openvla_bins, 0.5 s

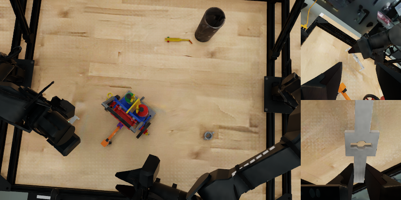R -293 120 668, -9 53 84, 80 54 -26, 12. L -74 200 524, -93 -22 28, 6 -87 -48, 39. Camera 756, 0 -12 -99

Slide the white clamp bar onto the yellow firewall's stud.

154 145 89 82 156 174 0 129 129 128 129 129 128 123
